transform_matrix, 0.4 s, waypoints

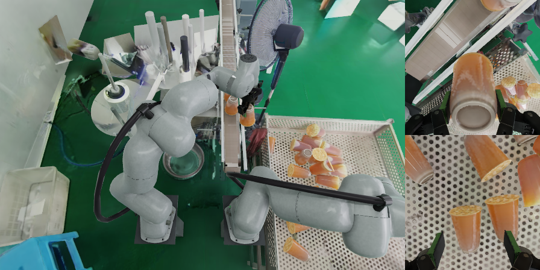R 21 -781 -23, 12 24 -96, 87 -49 -1, 87. L 476 -252 209, -9 -15 -98, 75 -66 4, 65. Camera -162 -27 1178, 45 1 -89, 1 -100 -1
right matrix: 0.470 0.874 0.123 0.021 0.840 -0.486 0.242 -0.781 0.271 -0.010 -0.962 -0.023; gripper: 0.087
left matrix: 0.656 0.750 -0.087 0.476 0.736 -0.660 -0.152 -0.252 -0.171 0.036 -0.985 0.209; gripper: 0.065

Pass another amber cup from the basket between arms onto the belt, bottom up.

right matrix: 0.437 0.896 0.083 -0.008 0.880 -0.445 0.165 -0.819 0.185 0.001 -0.983 -0.055
left matrix: 0.670 0.742 -0.007 0.511 0.742 -0.670 -0.013 -0.214 -0.014 0.004 -1.000 0.193; gripper: 0.044
